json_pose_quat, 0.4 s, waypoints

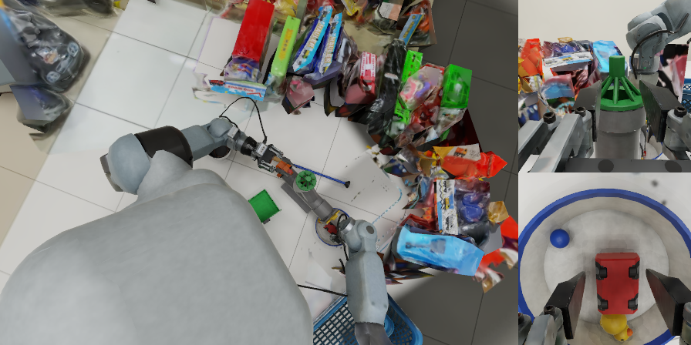R 356 -184 41, 1 0 -100, -94 -35 -1, 53. L 285 107 287, 47 -87 12, -88 -48 0, 33. Camera 109 29 1191, 8 14 -99, 86 -51 0
{"right": {"position": [0.356, -0.184, 0.041], "rotation": [0.001, -0.822, 0.569, -0.005], "gripper": 0.053}, "left": {"position": [0.285, 0.107, 0.287], "rotation": [0.384, 0.570, -0.338, 0.643], "gripper": 0.033}}

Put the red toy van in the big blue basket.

{"right": {"position": [0.354, -0.183, 0.024], "rotation": [0.002, -0.820, 0.573, -0.001], "gripper": 0.054}, "left": {"rotation": [0.384, 0.571, -0.338, 0.642], "gripper": 0.034}}
